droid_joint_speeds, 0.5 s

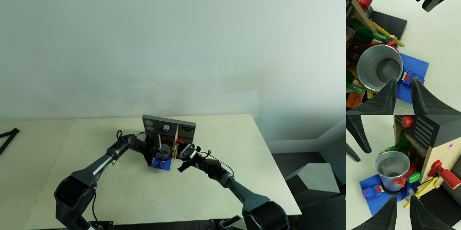R joints 21 82 -38 -80 -21 64, 322 -105 176, 59 59 -56, 72 -69 3, 15. L joints -26 104 -78 -35 51 76, 336 20 171, 13 -55 -83, -99 -11 -8, 20. Camera -54 -41 936, 66 -3 -75, -3 -100 1

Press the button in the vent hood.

[0.00, 0.00, 0.00, -0.01, 0.00, 0.00, 0.84, 0.01, -0.02, -0.02, 0.02, 0.05, -0.02, 0.80]
